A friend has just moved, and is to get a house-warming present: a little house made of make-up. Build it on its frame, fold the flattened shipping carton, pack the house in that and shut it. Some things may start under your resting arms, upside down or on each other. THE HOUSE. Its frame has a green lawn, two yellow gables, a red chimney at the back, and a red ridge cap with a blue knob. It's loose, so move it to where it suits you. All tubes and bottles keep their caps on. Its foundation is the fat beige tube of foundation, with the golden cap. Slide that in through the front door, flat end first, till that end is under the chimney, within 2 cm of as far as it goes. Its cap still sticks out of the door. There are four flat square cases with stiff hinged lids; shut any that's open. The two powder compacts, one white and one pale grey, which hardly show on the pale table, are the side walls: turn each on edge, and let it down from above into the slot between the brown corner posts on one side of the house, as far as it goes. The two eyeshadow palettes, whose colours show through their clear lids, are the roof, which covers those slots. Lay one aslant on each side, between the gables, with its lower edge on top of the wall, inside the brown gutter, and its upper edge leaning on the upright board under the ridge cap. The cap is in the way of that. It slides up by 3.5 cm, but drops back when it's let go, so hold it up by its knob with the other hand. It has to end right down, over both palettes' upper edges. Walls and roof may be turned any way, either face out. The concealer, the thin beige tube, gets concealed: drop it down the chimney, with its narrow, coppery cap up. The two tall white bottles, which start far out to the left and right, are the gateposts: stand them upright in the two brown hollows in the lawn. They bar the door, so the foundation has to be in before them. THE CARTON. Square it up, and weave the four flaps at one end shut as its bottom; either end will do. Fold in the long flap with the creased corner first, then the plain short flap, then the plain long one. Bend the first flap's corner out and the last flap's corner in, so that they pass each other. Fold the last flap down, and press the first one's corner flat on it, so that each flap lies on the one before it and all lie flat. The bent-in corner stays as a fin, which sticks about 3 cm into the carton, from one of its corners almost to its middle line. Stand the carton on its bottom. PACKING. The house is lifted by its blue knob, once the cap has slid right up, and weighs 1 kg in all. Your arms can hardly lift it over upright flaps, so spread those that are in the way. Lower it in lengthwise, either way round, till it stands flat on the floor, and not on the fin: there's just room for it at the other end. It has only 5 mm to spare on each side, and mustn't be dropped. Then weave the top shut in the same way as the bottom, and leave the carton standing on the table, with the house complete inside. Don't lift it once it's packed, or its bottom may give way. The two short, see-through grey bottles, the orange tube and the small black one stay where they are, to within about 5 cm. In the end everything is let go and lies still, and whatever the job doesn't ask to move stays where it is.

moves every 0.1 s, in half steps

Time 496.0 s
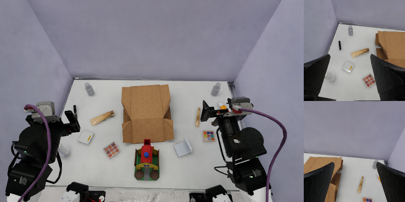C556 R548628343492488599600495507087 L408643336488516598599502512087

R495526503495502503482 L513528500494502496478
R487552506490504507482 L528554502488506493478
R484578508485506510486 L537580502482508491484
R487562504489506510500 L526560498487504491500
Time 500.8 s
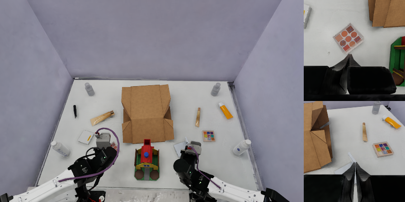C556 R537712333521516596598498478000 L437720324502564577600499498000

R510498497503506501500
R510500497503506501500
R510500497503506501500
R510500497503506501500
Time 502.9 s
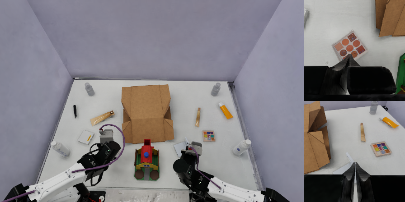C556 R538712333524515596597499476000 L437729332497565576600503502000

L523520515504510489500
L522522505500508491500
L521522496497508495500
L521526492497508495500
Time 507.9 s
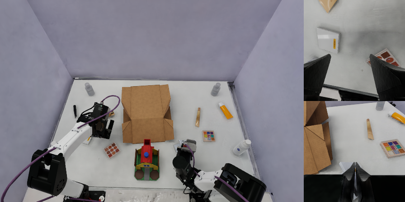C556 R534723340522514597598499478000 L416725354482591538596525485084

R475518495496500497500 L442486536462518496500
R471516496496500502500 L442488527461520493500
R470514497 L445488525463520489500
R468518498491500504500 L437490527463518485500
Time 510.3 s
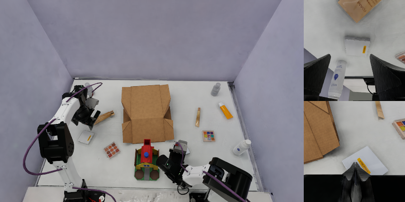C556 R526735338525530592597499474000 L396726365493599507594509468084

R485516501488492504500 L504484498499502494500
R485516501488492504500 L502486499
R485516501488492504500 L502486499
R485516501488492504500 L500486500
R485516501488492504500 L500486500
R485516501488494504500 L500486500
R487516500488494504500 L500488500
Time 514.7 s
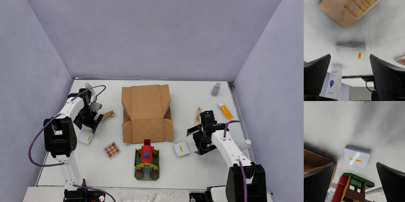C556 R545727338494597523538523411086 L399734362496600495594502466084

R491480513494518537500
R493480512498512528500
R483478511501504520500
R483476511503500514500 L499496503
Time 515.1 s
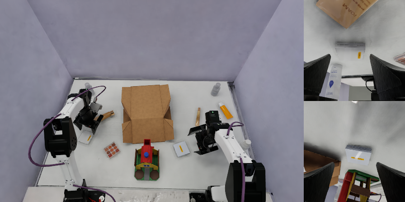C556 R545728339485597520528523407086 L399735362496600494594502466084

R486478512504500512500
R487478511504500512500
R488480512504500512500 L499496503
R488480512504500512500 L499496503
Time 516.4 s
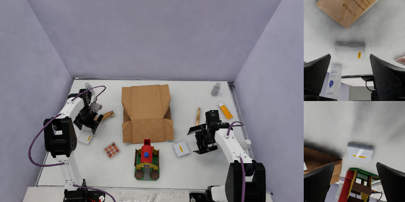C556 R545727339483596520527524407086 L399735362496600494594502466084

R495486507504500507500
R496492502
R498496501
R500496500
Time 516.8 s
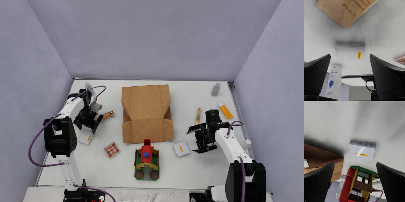C556 R543725340480596521527526407086 L399735362496600494594502466084

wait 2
R501496502
R501496502
hold
L500512500496500500500
R503496501 L499520498493500499500
L499528498491500500500
L499528498491500500500
L498534496490500498500
L497540495488498499500
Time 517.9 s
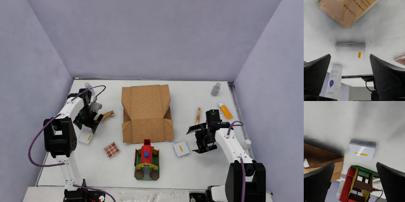C556 R543725340480596521527526407086 L399735362496600495594502466084

L495546494486498498500
L496548491484498499500
L496548491484498499500
L495540494487498500500
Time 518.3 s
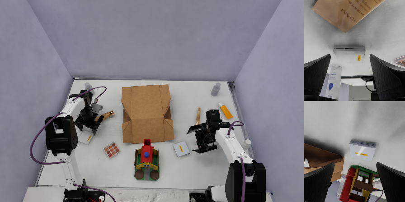C556 R544725340480596521526526407086 L399738362496600491594500466084

L496532496491498500500
L494528496491498500500
L496526496493498499500
L496526496491498500500
L496526496491498500500
L496526496491498500500
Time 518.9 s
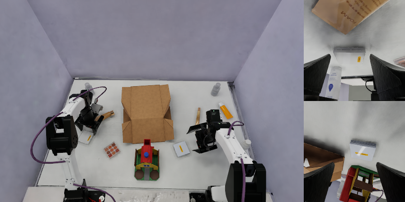C556 R544725340480596521526526407086 L399738362496600491594500467084

L496528496491498500500
L495528494491500500500
L495526494491500500500
L495518494494500501500
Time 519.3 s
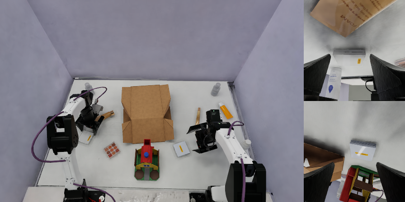C556 R544725340480596521526526407086 L399739362496599490594500467084

L495516494
L495516494
L495518494
L495516494
L495516494
L495518494
L495518494
L495518494
L495518494
L495518494
L495516494
L496514496
L496506497
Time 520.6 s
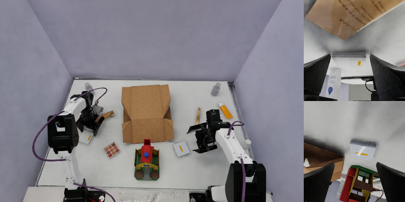C556 R544725340480596521526526407086 L399741361497599487594499467084

hold
hold
hold
L497502499500500500460
L497502499500500500460
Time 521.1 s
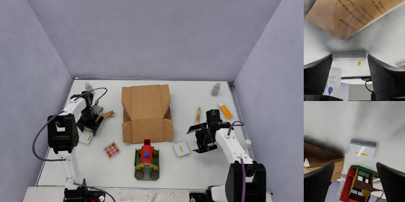C556 R544725340480596521526526407086 L399741361497599487594499467071

L497502499500500500460
L499502498500500500460
L500502500500500500460
L499502498500500500460
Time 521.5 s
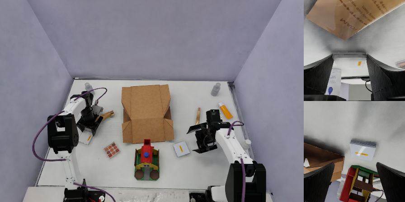C556 R544725340480596521526526407086 L398741361497599487594499467069

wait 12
L507468501499502498490
L513434505501502497490
L536420505513506487490
L558408505526508476490
L578412499535512467490
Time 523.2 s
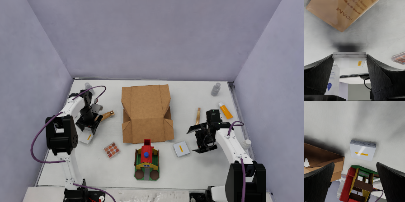C556 R544725340480596521526526407086 L400737361500599488594496467069

L589418494541514462490
L597432501544518458490
L598444505545520455490
L598446509547522455490
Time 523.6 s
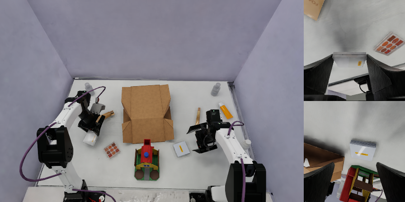C556 R544725340480596521526526407086 L411728355518598504591485462069

L598444509548524454490
L600436508551526455490
L600432508551528455490
L599430507550530453490
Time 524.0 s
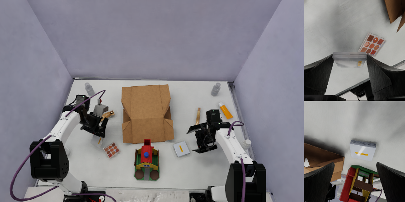C556 R544725340480596521526526407086 L421724352534593516585477453069

L598430505550532453490
L597430499548534454490
L598426494548536454490
L598422490548538454490
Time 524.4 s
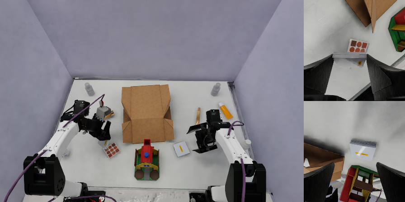C556 R544725340480596521526526407086 L431718348552582525574471440069

L596420486548538452490
L594420482548540452490
L591420477548542452490
L590418473548542454490
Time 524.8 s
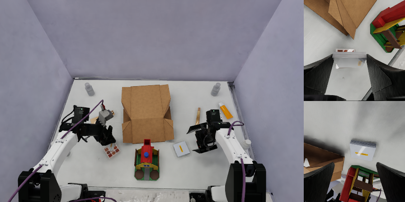C556 R544725340480596521526526407086 L440713342569567528560469427069

L587418468548544454490
L585416464549546455490
L582416462548548456490
L577418457548548456490
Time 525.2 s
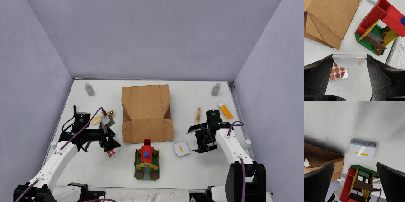C556 R544725340480596521526526407086 L450706335584548524540473413069

L574418452548548456490
L569420446546550457490
L567418442546552457490
L563422442545550460490
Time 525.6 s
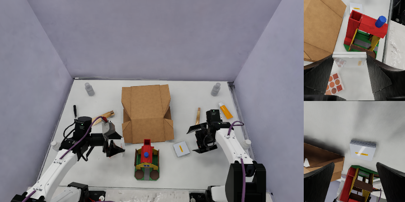C556 R544725340480596521526526407086 L457702328593534515523480405069

L557432443541546462490
L548440449538540468490
L543452465530532474490
L537464480523524480490
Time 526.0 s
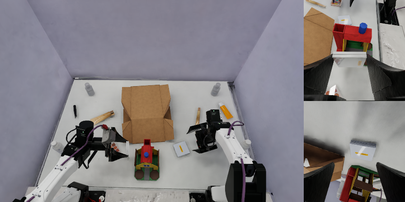C556 R544725340480596521526526407086 L464698321598520503504492400069

L533474486519518484490
L528482488515514486490
L527482491514514488490
L526484494513512489490
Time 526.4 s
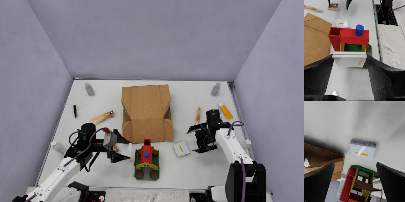C556 R544725340480596521526526407086 L466700319599517500501495400069

L525484497511512490490
L524486495512510492490
L519482497512508492490
L516478496512506492490
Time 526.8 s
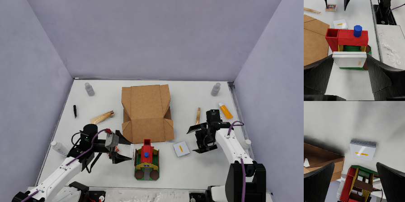C556 R544725340480596521526526407086 L468701319599516497498495400069

L512476501510506493490
L512476501510506493490
L512476501511506495490
L512476501511506495490
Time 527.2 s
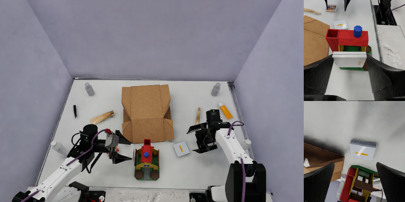C556 R544725340480596521526526407086 L468701319599515497498496400069

L512476501509506496490
L512476501509506496490
L512476501509506496490
L512476501509506496490
L512476501509506496490
L510476502511504495490
L509476505511504495490
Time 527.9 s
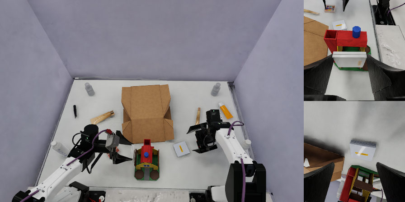C556 R544725340480596521526526407086 L469701318599515496497496400069

L505478506509502496490
L504480504507502496490
L504480504507502496490
L504480504507502496490
L504482504506502495490
L504482504506502495490
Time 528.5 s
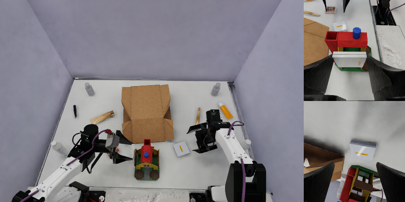C556 R544725340480596521526526407086 L469700318599515496496498400069

L504482504507502496490
L503484501
L503486501
L503486501
L503486501
L503486501
L511488499
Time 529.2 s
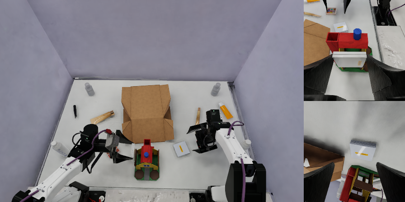C556 R544725340480596521526526407086 L469699319599514496496499400069

L518492496503502496490
L522496496
L519500502
L513510505499496498490
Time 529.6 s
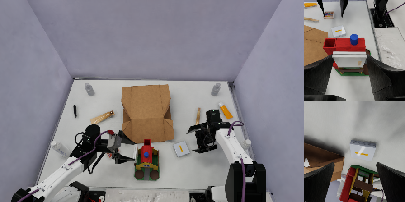C556 R544725340480596521526526407086 L472698317599513493493501400069

L510516506
L509524505
L507528501
L502526499496496502490
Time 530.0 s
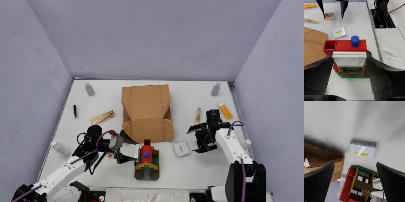C556 R544725340480596521526526407086 L474699317599512493492501400069

L498520501
L496516502
L496516502
L496516502
L496516502496496502490
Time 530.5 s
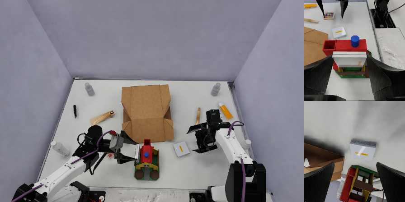C556 R544725340480596521526526407086 L474699317599512493493501400069

L496516502
L498512501
L498508501
L498506501
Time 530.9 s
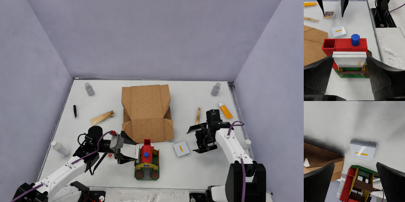C556 R544725340480596521526526407086 L474700318599512493493500400069

L497506499
L497506499
L497506499
L497506499
L497506499
L497506499
hold
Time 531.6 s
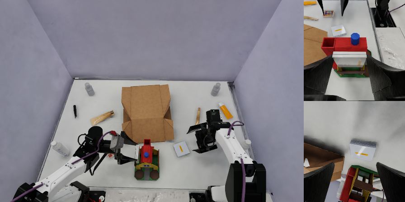C556 R544725340480596521526526407086 L474701317599513494494499400069

hold
hold
hold
L498504501
L498510501501498497490
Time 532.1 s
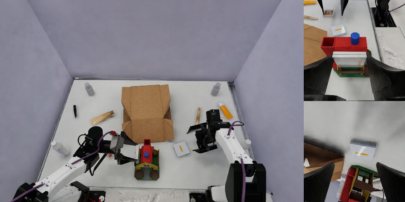C556 R544725340480596521526526407086 L474701317599513494494499400069

L498512501
L501514502
L502512504
L502514504
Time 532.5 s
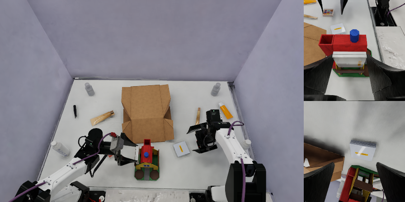C556 R544725340480596521526526407086 L474704317599512494494499400069

L502518504
L502518504
L502518504
L502516504
